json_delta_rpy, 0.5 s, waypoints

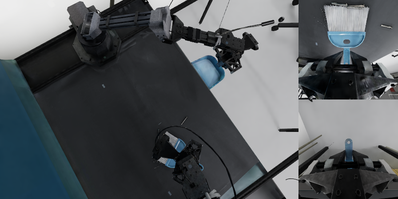R -482 -85 -49, -12 -1 -99, 0 100 -1, 22. L -58 185 73, -11 20 -97, -87 -49 -1, 24. Camera 11 9 792, -10 -15 -98, -85 53 0

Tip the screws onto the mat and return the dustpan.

{"right": {"position": {"x": 7.6, "y": 9.0, "z": 5.6}, "rotation": {"roll": -0.2, "pitch": 0.1, "yaw": -1.4}, "grip": 0.00}, "left": {"position": {"x": 6.2, "y": -16.6, "z": 11.5}, "rotation": {"roll": 1.0, "pitch": 1.6, "yaw": 0.0}, "grip": 0.00}}
